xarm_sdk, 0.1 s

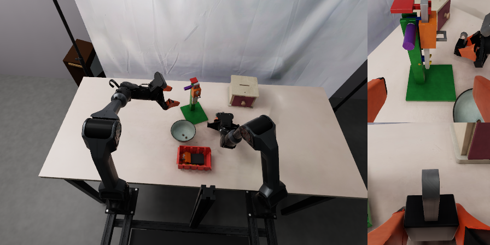R 427 -160 30, 87 -2 -49, -3 -100 -1, 44. L 425 100 215, 34 -79 -50, -92 -40 1, 90. Camera -193 48 943, 54 0 -84, 2 -100 2
right.set_servo_cartesian([426.9, -160.4, 29.6, -178.6, -60.6, -3.1])
right.set_gripper_position(374)
left.set_servo_cartesian([424.8, 100.0, 215.0, 179.2, -59.8, -65.6])
left.set_gripper_position(769)

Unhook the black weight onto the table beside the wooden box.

right.set_servo_cartesian([423.0, -164.1, 20.7, -179.7, -59.7, -2.1])
right.set_gripper_position(0)
left.set_servo_cartesian([424.8, 100.1, 214.8, 179.3, -59.8, -65.7])
left.set_gripper_position(766)
